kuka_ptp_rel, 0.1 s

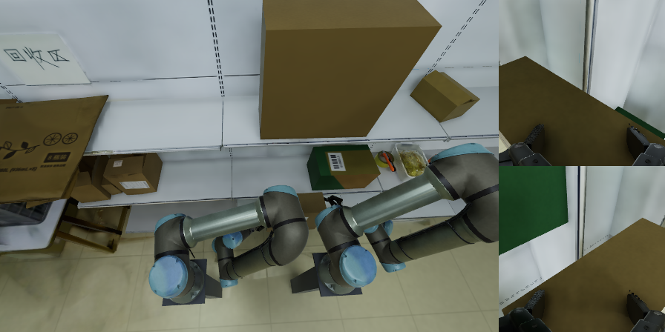R joints 12 -44 151 -152 -48 -205, 331 -354 652, 55 65 -52, -68 -1 -73, 88. L joints 8 -12 140 -270 -59 40, 328 -60 653, 61 -58 -54, 67 1 74, 88. Camera -87 43 1757, 53 -2 -85, -5 -100 -1

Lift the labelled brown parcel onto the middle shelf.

R: PTP_REL {A1 0.01, A2 -1.82, A3 0.23, A4 1.62, A5 0.01, A6 0.01}
L: PTP_REL {A1 0.05, A2 -1.17, A3 0.66, A4 0.48, A5 -0.04, A6 0.03}
